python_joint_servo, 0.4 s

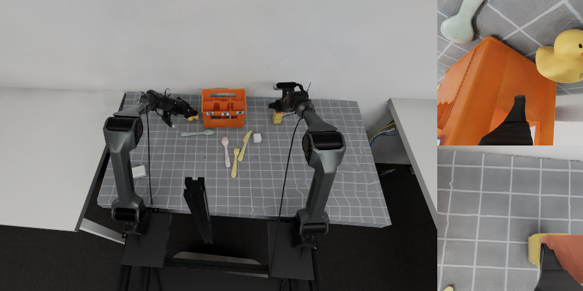R joints 6 117 -89 -3 34 3, 516 -248 104, 50 4 -87, 10 -100 1, 28. L joints -1 127 -86 -60 43 -99, 502 161 69, 39 -60 -70, 71 68 -18, 59. Camera -165 -7 941, 49 3 -87, 7 -100 1
right.servo_j([0.109, 2.048, -1.549, -0.044, 0.595, 0.046])
right.gripper.move(0.028)
left.servo_j([-0.020, 2.221, -1.501, -1.044, 0.758, -1.734])
left.gripper.move(0.059)

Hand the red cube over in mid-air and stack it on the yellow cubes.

right.servo_j([0.108, 2.064, -1.536, -0.045, 0.567, 0.051])
right.gripper.move(0.000)
left.gripper.move(0.060)
